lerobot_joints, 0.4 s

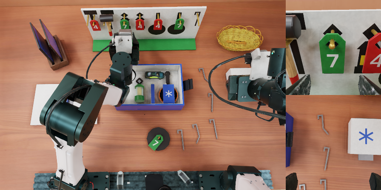R joints -3 65 62 -56 -2 -4, 279 -259 216, 50 2 -87, 3 -100 0, 81. L joints -25 123 52 65 -24 -1, 507 94 133, 100 -1 -10, -1 -100 -1, 55. Camera 56 26 795, 32 1 -95, -1 -100 -1
{"right_j1.pos": -3.1, "right_j2.pos": 65.3, "right_j3.pos": 61.5, "right_j4.pos": -56.3, "right_j5.pos": -2.3, "right_j6.pos": -4.5, "right_grip.pos": 84, "left_j1.pos": -25.2, "left_j2.pos": 122.7, "left_j3.pos": 51.7, "left_j4.pos": 64.8, "left_j5.pos": -23.5, "left_j6.pos": -1.4, "left_grip.pos": 57}

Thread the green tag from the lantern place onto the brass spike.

{"right_j1.pos": -3.1, "right_j2.pos": 65.3, "right_j3.pos": 61.5, "right_j4.pos": -56.3, "right_j5.pos": -2.3, "right_j6.pos": -4.5, "right_grip.pos": 84, "left_j1.pos": -24.8, "left_j2.pos": 123.3, "left_j3.pos": 52.2, "left_j4.pos": 65.9, "left_j5.pos": -23.5, "left_j6.pos": -1.6, "left_grip.pos": 58}
